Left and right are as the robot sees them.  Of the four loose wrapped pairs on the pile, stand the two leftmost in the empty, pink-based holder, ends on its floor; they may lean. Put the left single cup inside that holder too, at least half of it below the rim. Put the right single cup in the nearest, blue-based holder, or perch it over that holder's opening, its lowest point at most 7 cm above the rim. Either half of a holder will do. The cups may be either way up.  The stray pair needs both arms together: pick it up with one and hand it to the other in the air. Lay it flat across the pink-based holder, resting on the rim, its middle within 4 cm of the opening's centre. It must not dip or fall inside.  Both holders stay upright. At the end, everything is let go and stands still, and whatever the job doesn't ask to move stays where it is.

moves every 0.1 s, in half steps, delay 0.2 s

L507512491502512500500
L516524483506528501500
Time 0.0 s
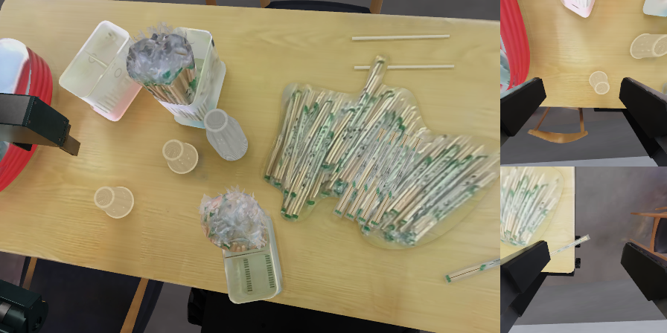C573 R600652271501600499599499485080e600636209 L393655302499600497599500485080e378638241

L521536468505544503491
L528544457501556506491
L531544451495560507488
L530540445489562508490e484510474
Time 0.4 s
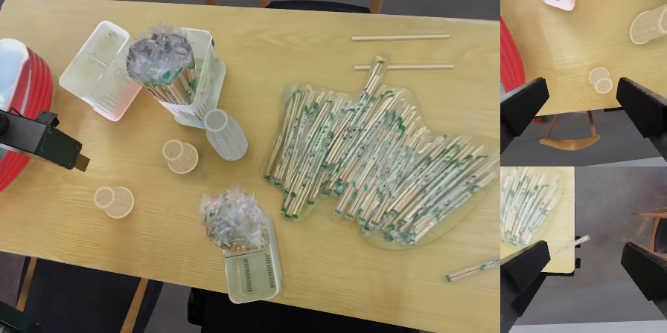C573 R600652271501600499599499485080e600636209 L397663296497600500590503457072e374641235

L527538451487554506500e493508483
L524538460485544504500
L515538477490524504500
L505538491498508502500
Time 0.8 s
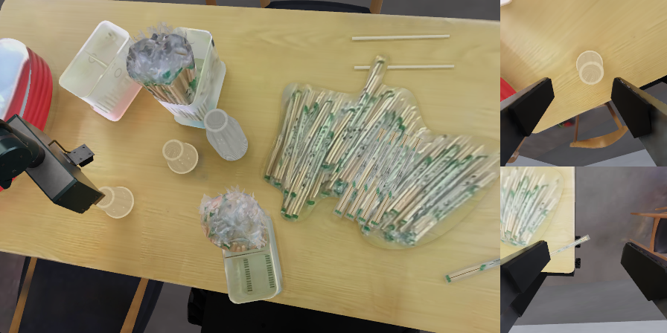C573 R600652271501600499599499485080e600636209 L402671286492599493566500424062e370643229

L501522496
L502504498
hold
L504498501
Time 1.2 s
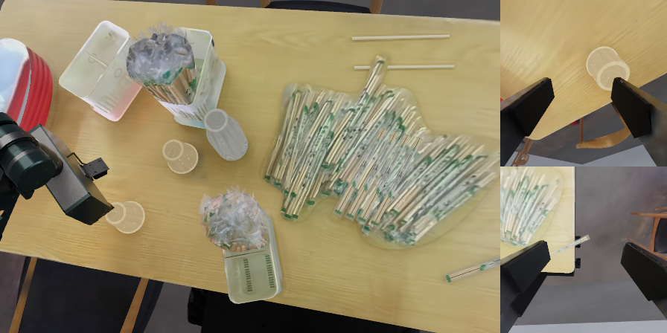C573 R600652271501600499599499485080e600636209 L403676285491599492563499423062e368643227

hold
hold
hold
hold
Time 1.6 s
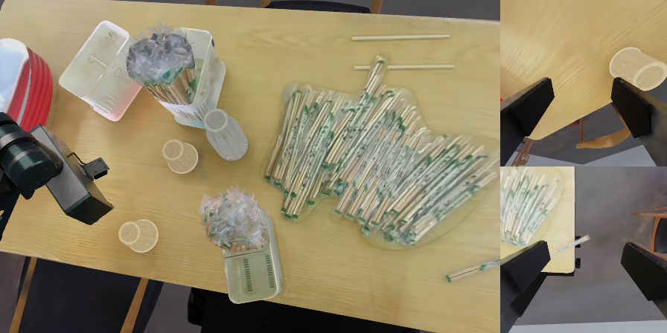C573 R600652271501600499599499485080e600636209 L403676285491599492563500423062e368643227

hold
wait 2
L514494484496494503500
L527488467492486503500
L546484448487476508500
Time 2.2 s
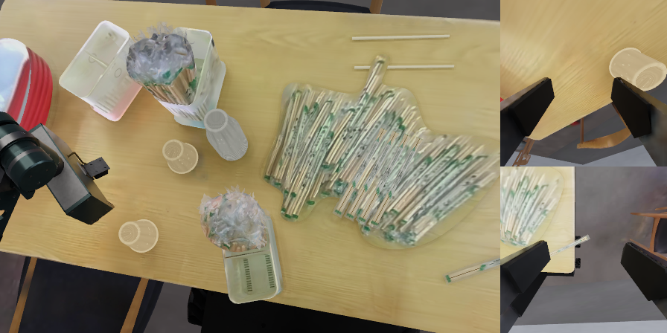C573 R600652271501600499599499485080e600636209 L403675283489599491564500423062e372643228

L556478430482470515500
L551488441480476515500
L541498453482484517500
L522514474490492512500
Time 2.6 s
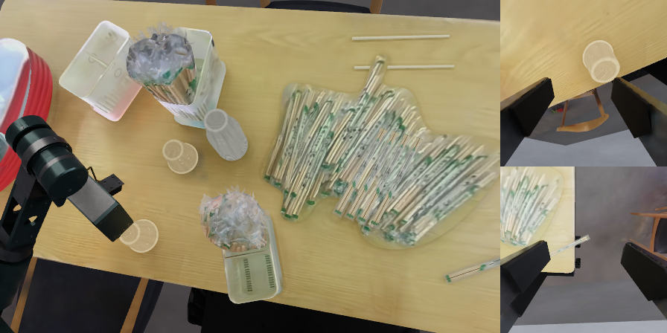C573 R600652271501600499599499485080e600636209 L414672271483596476578498437062e383645227

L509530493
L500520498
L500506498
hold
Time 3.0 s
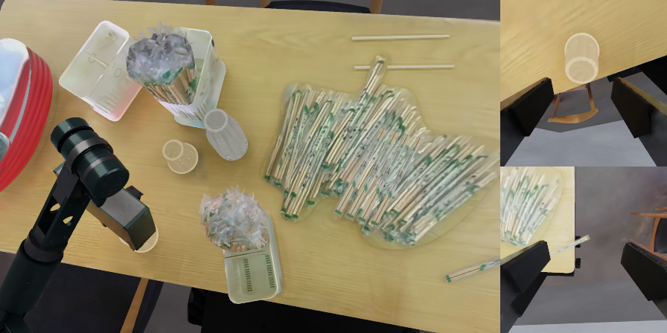C573 R600652271501600499599499485080e600636209 L417676267479593471580499440062e389645226

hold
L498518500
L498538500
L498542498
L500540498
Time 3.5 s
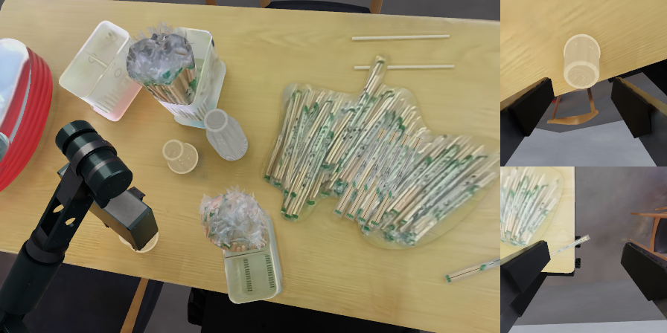C573 R600652271501600499599499485080e600636209 L417680267480594471580499440062e388646225

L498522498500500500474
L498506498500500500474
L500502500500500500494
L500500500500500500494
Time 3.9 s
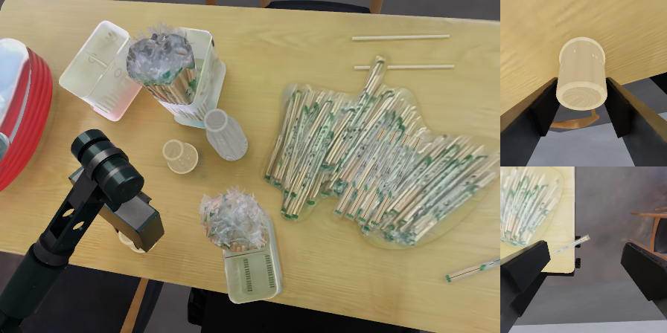C573 R600652271501600499599499485080e599636208 L416685267479593470580499441042e386646224

L500500500500500500494
L500500500500500500504
R491510495500508500500 L499480504500502500500
R480520491500516500500 L499460508502504498500
R465530483500528500495 L496462537511518490500
R456538477500536500495 L489470560518530483500
R447546472498540500485 L480462578518542485500
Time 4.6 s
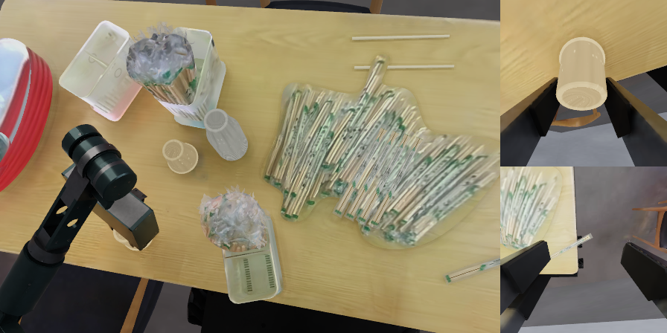C573 R596656269501600499596499471077e594639205 L416680270480595475576498435042e384645227

R443548471498544498486 L474454593519552489500
R438548469498542498483e446520456 L471440600515556496500
R438548469496544501486e448516456 L471428598511558502500
R442548469496544501484 L471424598509558507500
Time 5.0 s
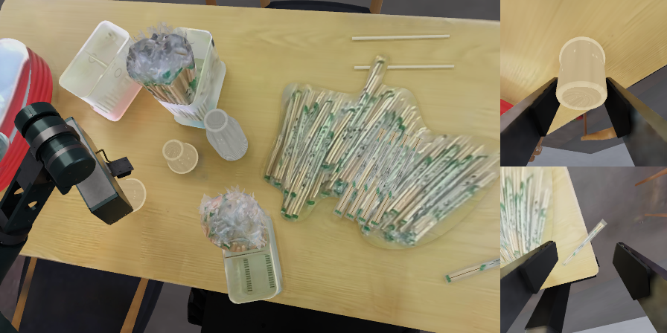C573 R585666263502600498581497441051e581644197 L411670289484599493546501411042e374638239

R442548469498544498486 L471422598507558509500
R440550469496544499489 L469422598504558512500
R440552467496544499492 L467424600502558514500
R448548466504538499500e468506436 L466440605501556516500
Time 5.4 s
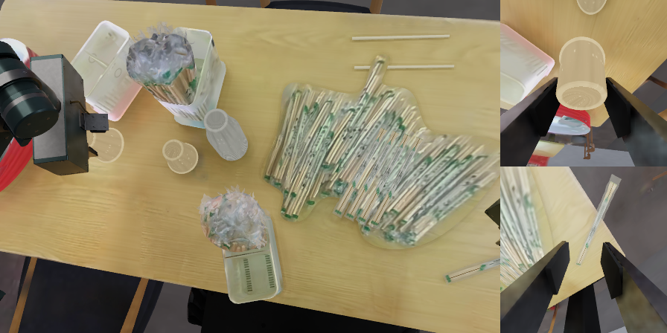C573 R573677257502600495555495417028e569646186 L406653311479598506500507400042e365624257

R454542465511532502500e486508423 L463458609501556516500
R475540472506520501500 L465474601498550514500
R487538482504510501500 L468484590498542514500
R493528491e523504476 L479506562500528510500
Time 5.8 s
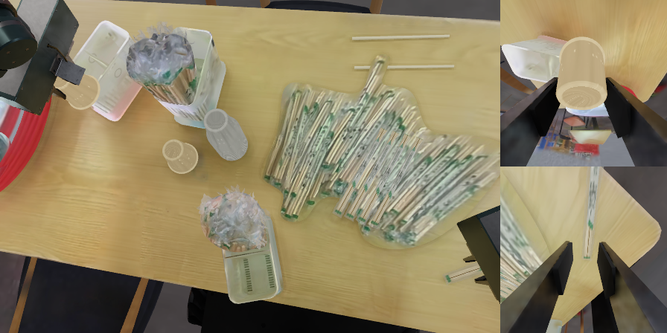C573 R564686250501600499533499406027e562647174 L398644333473595516457503410042e359609269

R497518494e533506493 L488526536499516506500
R504514499 L492526515499508504500
R502514500 L496522503
R500508500 L500512500
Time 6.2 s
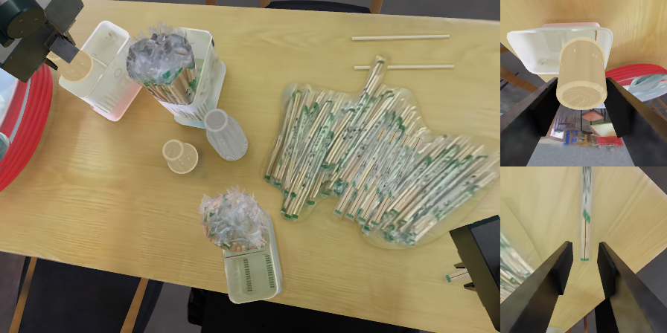C573 R564691250501600501531500405027e564648169 L395648343471594520444500417042e358604272

Re512502502
Re512502502
hold
hold
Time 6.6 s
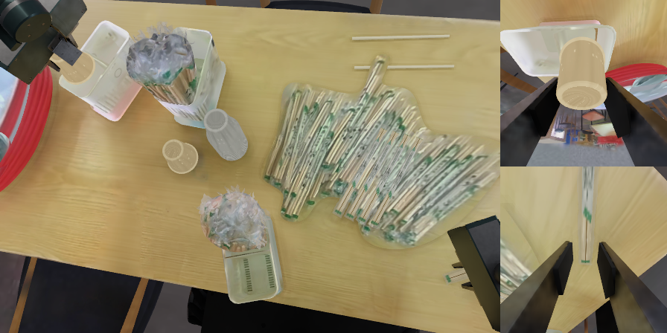C573 R563692250500600501531500405027e565648169 L396649343471594520443500418042e358604271

hold
R500504500 L498510500
R500510498 L496518503500496500500
R500512498 L496522501
R498510498 L500524500
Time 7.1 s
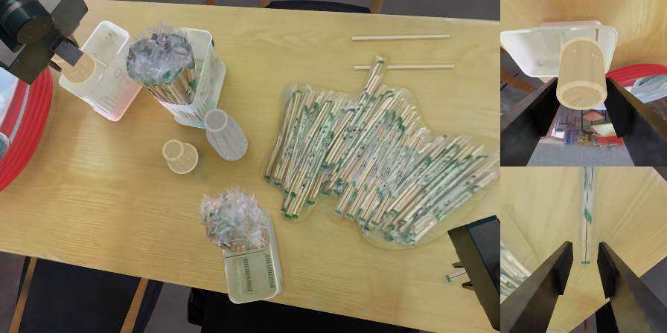C573 R563693250500600501531501405027e566648169 L395651343470593520444500417042e358605271

R500510498e518502499 L500530498
R500510500e522502501 L500534498
R502508500 L500552498
R500506500 L500568500
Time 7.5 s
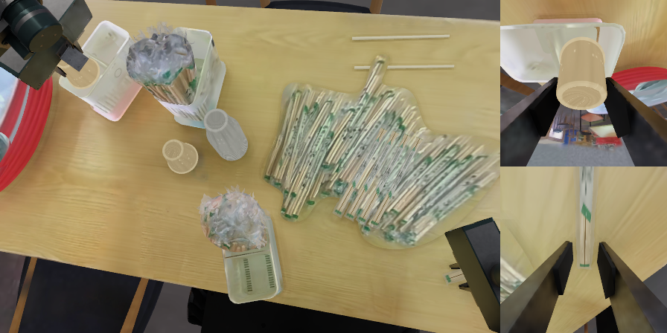C573 R563696249501600500531500405027e568648168 L394657343470593520445500417042e358607269

R500506500 L500568498
L499562496
Re517502503 L499544496
Re521502503 L500530498
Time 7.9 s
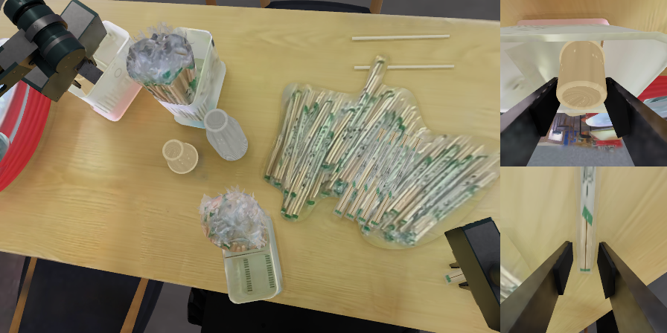C573 R563696249500600501531500405027e569648168 L394671343470593520445500417042e358611267

R502502500500500500481 L500516500500500500514
R500502500500500500481 L500504498498500500505
hold
hold
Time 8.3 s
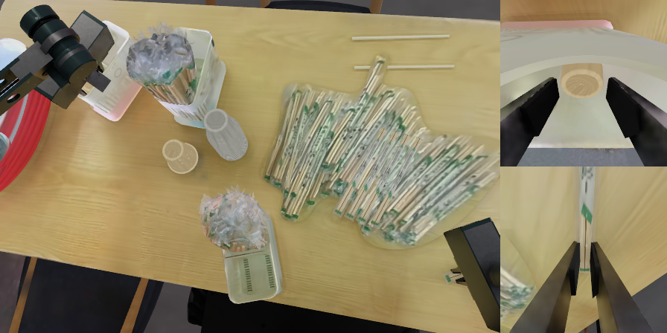C573 R563697249500600501531501405010e571649168 L394675343470593519445500417049e359613266

hold
hold
R500480500 L500480500
R498458502 L500458500
R482450517502484502500 L500432502
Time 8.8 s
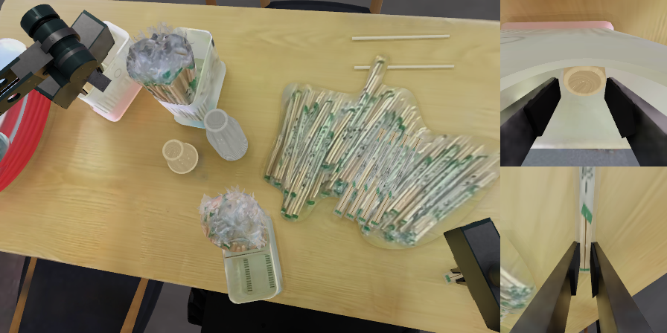C573 R563695249500600500531500405010e571648170 L394674343469593518445499416047e359612267

R468450529502470502500 L500416502
R451454546504458501500 L519414503499502496500
R436458559509446503500e526490575 L535418503499504494500
R434456559509444503500e525486579 L563416500497506492500
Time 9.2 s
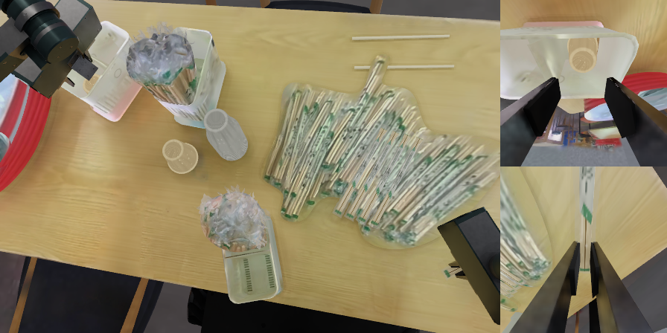C573 R557685255499600501550502414010e573648179 L395658342470594518445498416047e361607270

R438454558508444501500 L587416496492506489500
R432454559508444501500 L595414499492508487495
R432456559508444501500 L595416499492508487495
R432456559508442501500 L600422494492508487490
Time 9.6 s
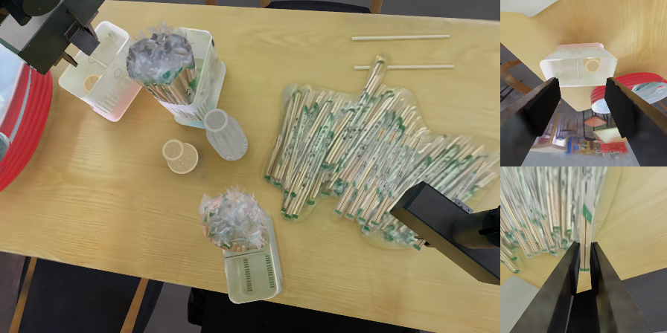C573 R542676268496600506582507444010e575644195 L412640342479597514441499420044e370600277

R434456559510444500500 L606428491492510487491
R435456561510444498500 L613450482492512487500
R432458559510444498500 L619470473490512489500
R432456559512444498500 L621488469488512490500
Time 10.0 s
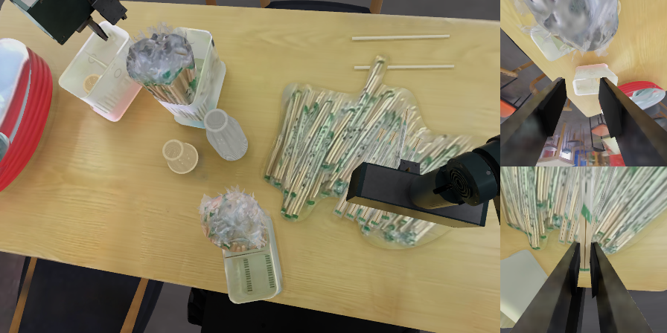C573 R527667280492599509599509486010e573636211 L435625340489599509435500424034e386591282

R434456557512444498500 L620498467490512489500
R434456557512446498500 L616508465490512489500
R432456557512446496500e484436567 L616512465490512489500
R436458555511448494500e486434563 L591522471493510491500
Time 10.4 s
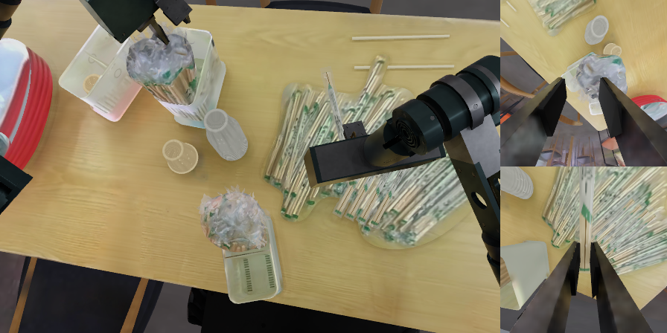C573 R512658293488598514595507529010e569626225 L461625332498600501429499430034e402588282

R444460553513450494500 L568530479495508493500
R456470539510464496500 L537536488
R470478525506476499500 L513538494
R485490510502488500500 L504522497e490502502
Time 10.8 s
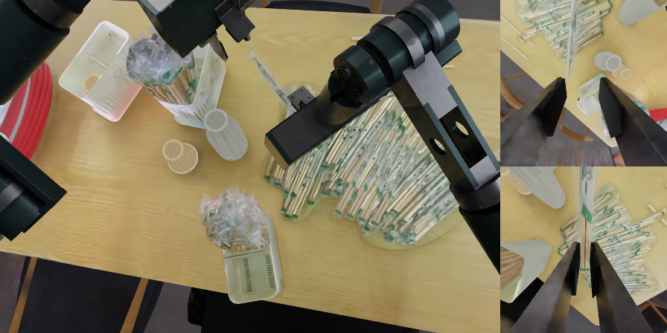C573 R499650304486597518579500561010e566615235 L476631328503600497425500434034e412587280

R496498503e506488509 L500506498e491494506
Re509492507
hold
hold
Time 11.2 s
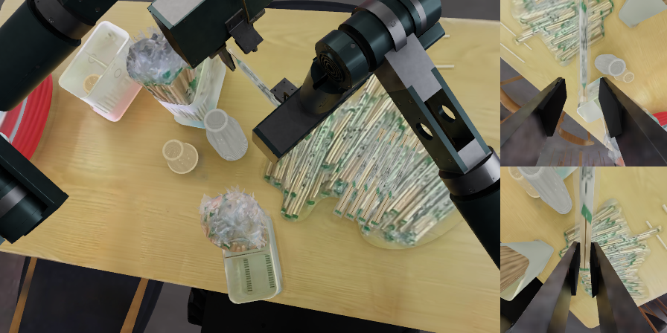C573 R497649304485597517575500566010e564612238 L477634327502600496424499435034e411588279

hold
L498518500
L494538503498500498500
L496544501498500498488
L500542498500500500488
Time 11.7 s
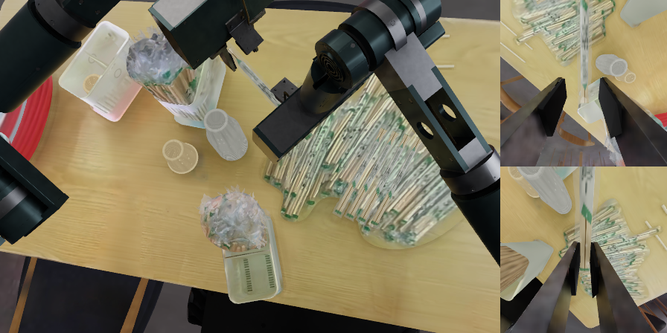C573 R497649304485597517575500566010e565611238 L477637328504600496424500435034e411589279

L500524498500500500482
L500506500500500500485e489488508
Le491486509
L496498503
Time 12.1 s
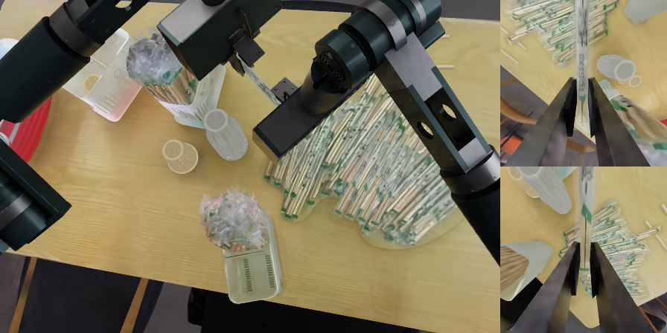C573 R497649304485597517576500565010e565611238 L477643327504600496424500435010e410592279

hold
hold
R500498500500500500517
R500498500500500500517
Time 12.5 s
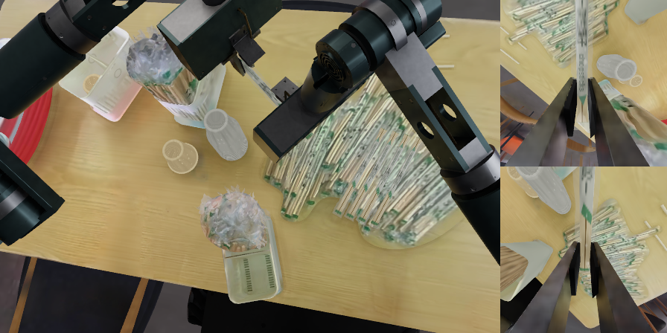C573 R497649305485597517576500565010e565611238 L477643327504600496424500435010e409591279

R504480497500500500505 L487502518500494500500
R507462495 L473502537500490500500
R511466492498508500500e519482515 L455500560502484498500
R515476490496516501500e520486513 L440500580503476495500
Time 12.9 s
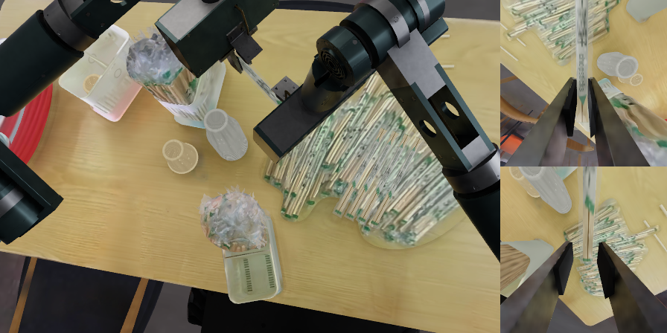C573 R497645304485597517575500566026e566610239 L474643331504600496427500432010e407589280

R525512490494530499500 L418500582501472494500
R528542485490542502500 L405500578501472494500
R531558481486548502493 L391506566501472494500
R532564483486554500493 L384510551499472494500
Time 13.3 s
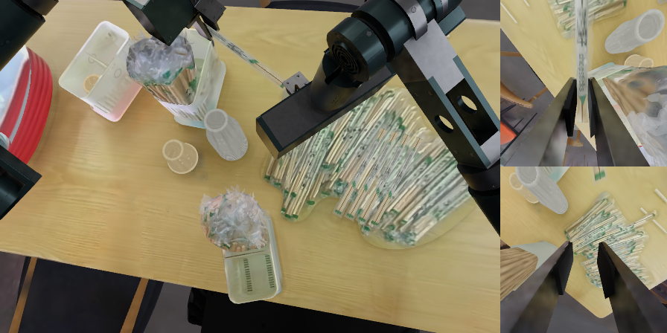C573 R502646301488598515588504547027e568611238 L457644348508600499442504419010e399587283

R532566483486554500500 L381518539495472495500
R531568481488554500500e510530476 L377522532495474495500
R531568481488554498500e510528476 L376524524495478497500
R534568483489554496500 L375526518495480497500
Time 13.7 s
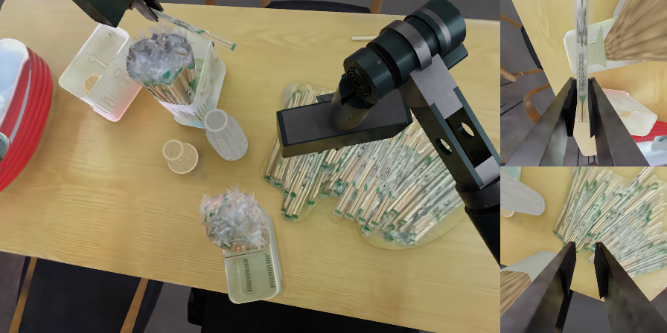C573 R509660297492599509600507505020e568619232 L431647358513599499460504408010e384588283

R533572481489554496500 L375526504495486495500
R531574481489554496500 L375526489493492493500e432528478
R526570484491546497500 L381522474493500491500e433530472
R520566485493534497500 L389518461492508489500
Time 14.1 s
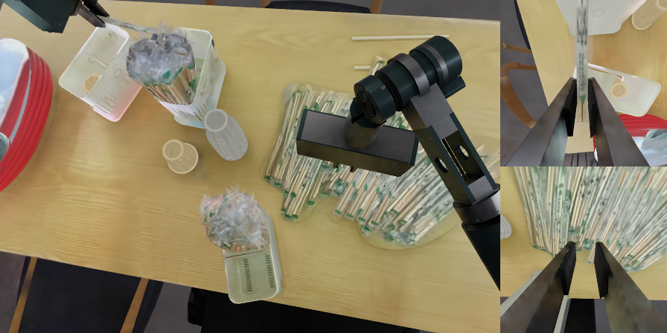C573 R517676294499600503593502462020e568624227 L404653359517598496471501404010e369592280

R511550490498518498500 L411524463494510491500
R501532496 L433528470497508492500
R502522498e511498504 L463534482497504496500
R502518500e511494508 L485540492
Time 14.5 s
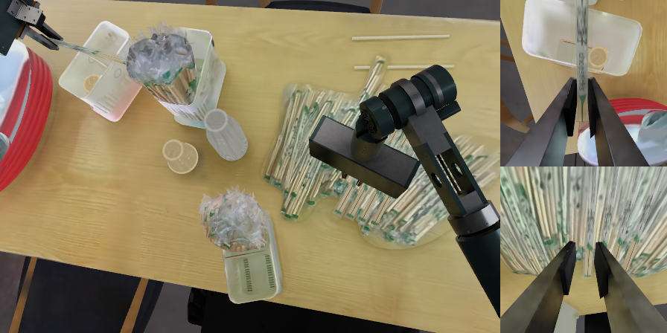C573 R519686292500600501586501448020e568628223 L384657351524597491464500407010e357597275

R502508502 L495522497
L500506498
hold
hold
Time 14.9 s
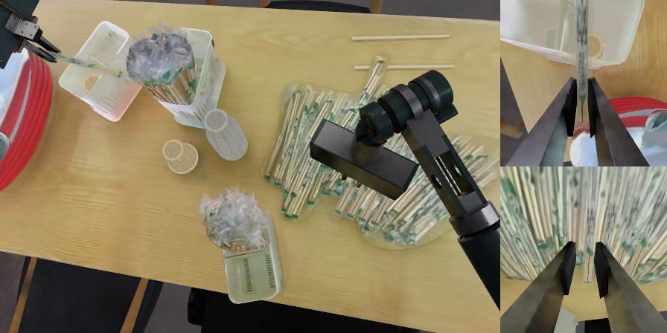C573 R520689292500600501586501448020e570628223 L383662350524597491464500407010e355599273

R504508501 L502504498
R506516501 L504510497
R504516499 L504512497
R502516500 L502508498
R500512500 L500508500
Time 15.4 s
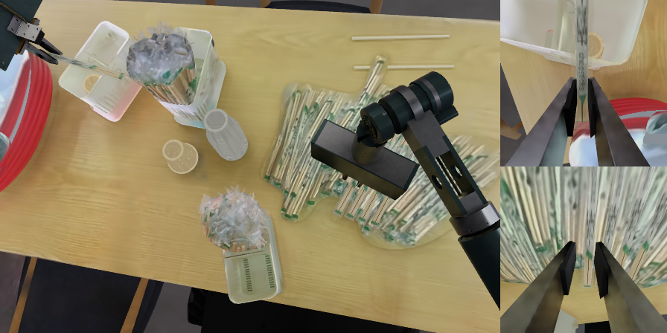C573 R520691292500600501586501448020e570628223 L383664350524597490464500407010e355599273

R500508500 L500508500
R500504500500500500488e507494509 L502506500500502500516
R500502500500500500488e509494509 L502504500500502500516
L500500500500500500505
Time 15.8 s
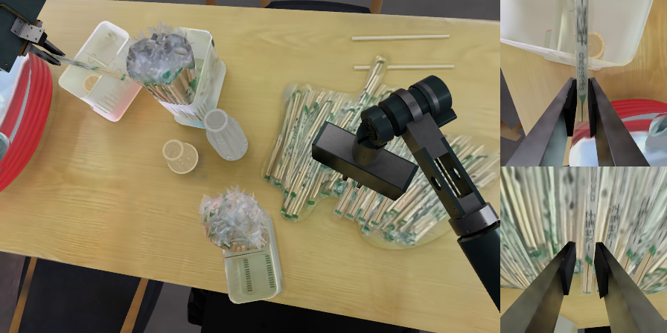C573 R520693292499600501586501448011e570628223 L383665350524597491464500407021e355600272

hold
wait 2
R500482500 L496478501
R500466500 L492456503
R488446502505490503500 L512446498496492499500
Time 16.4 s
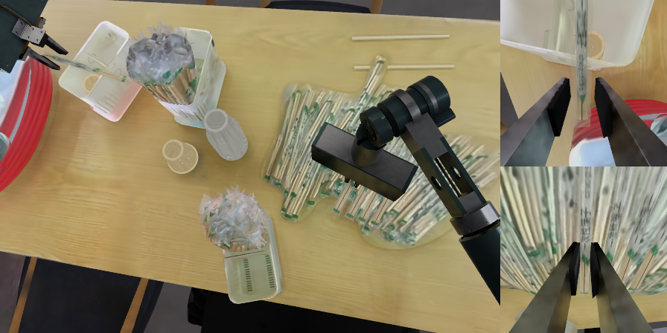C573 R521692292500600501586500448010e571628224 L383664349524596490463499407025e355599273

R478430503509482507500 L528440487489486498500
R467428507516470512500 L563436474481478497500
R457430507521460515500 L591434463477468496500
R456430505522460513500 L603430459475468496508
